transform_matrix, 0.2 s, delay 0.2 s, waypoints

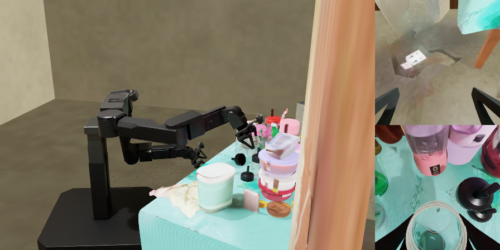R 780 -333 122, 54 -27 -80, -45 -89 -1, 57. L 616 261 -244, 86 8 -50, 0 -99 -15, 99. Base. Camera 399 -2004 832, 4 94 -34, 100 -4 0
right matrix: 0.713 -0.453 0.535 0.780 -0.366 -0.892 -0.267 -0.333 0.598 -0.006 -0.801 0.122; gripper: 0.057
left matrix: 0.507 0.000 0.862 0.616 -0.129 -0.989 0.076 0.261 0.853 -0.150 -0.501 -0.244; gripper: 0.099
base: 0.000 0.000 0.000

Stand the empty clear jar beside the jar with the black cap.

right matrix: 0.720 -0.447 0.531 0.781 -0.350 -0.895 -0.278 -0.331 0.599 0.015 -0.801 0.088; gripper: 0.047
base: 0.000 0.000 -0.001
